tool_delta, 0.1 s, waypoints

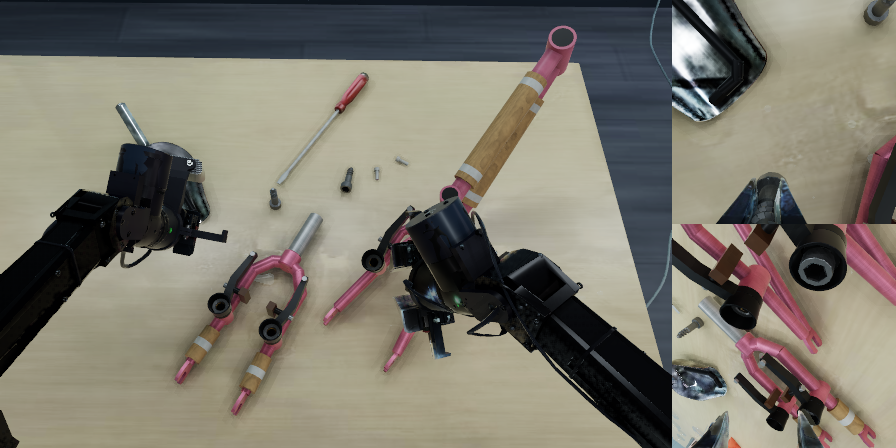R 82 668 300, -32 86 40, 16 47 -87, 35. L -224 737 415, 8 89 45, 98 1 -20, 12. Camera 849, 0 86 50, 100 0 0

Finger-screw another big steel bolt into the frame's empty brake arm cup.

R451487473547466405501 L499526485483498478488
